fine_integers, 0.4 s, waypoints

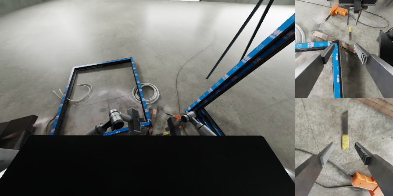R 371 -185 62, -3 20 -98, 99 15 0, 48. L 389 16 221, 9 -53 -84, -99 -17 -1, 47. Base. Camera 144 0 946, 57 0 -82, 0 -100 0
37086,-18529,6236,-19375,-22605,-2041,4814,38927,1600,22136,20734,-17549,6076,4651,0,0,0

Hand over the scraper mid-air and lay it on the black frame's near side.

37046,-17528,3605,-19304,-22708,-1945,4764,38929,1581,22153,20728,-17550,6074,4609,-7,3,-2
